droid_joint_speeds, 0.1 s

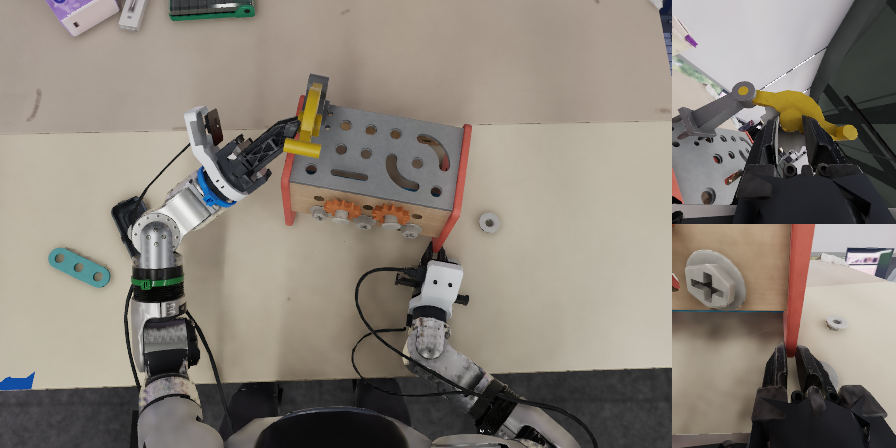R joints -3 -46 42 -22 43 -3 -59, 282 -171 22, 93 -20 -32, -20 -98 1, 10. L joints -47 24 5 17 -97 51 -22, 377 31 268, 45 -79 42, -59 10 80, 26. Camera 103 -6 847, 26 -1 -97, -2 -100 1

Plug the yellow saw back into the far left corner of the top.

[0.00, 0.00, 0.00, 0.00, 0.00, 0.00, 0.00, 1.00, 0.04, -0.04, -0.02, 0.05, 0.18, -0.03, -0.23, 1.00]
